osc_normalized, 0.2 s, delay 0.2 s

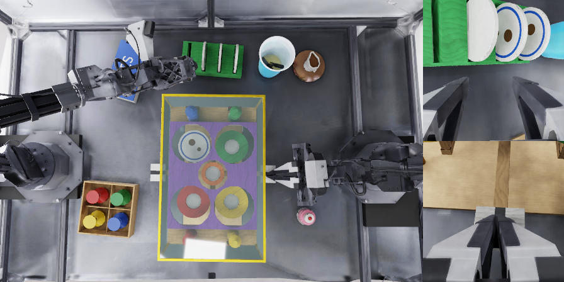R -23 -155 101, -6 86 -50, 100 7 -1, 0. L 261 62 119, 41 -56 -72, -7 -81 59, 38. Camera -2 -7 865, 9 1 -100, 0 -100 -1

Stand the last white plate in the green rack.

[-0.005, 0.000, 0.002, 0.000, 0.000, 0.000, 1.00, -0.301, 0.118, 0.041, -0.370, 0.110, -0.179, -0.34]
